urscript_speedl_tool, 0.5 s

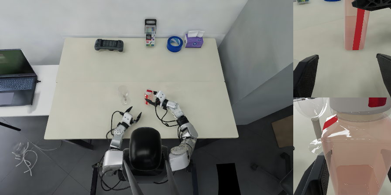R 30 973 434, -84 20 51, 52 1 85, 54. L -48 1005 347, 54 15 83, 84 0 -55, 63. Camera 1067, 2 92 40, 100 -2 0

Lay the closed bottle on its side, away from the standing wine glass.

speedl(in_tool([0.002, -0.001, 0.000, -0.01, 0.00, 0.01]), a=5) # right
rq_move(213) # right
speedl(in_tool([0.000, 0.000, 0.000, 0.00, 0.00, 0.00]), a=5) # left
rq_move(56) # left
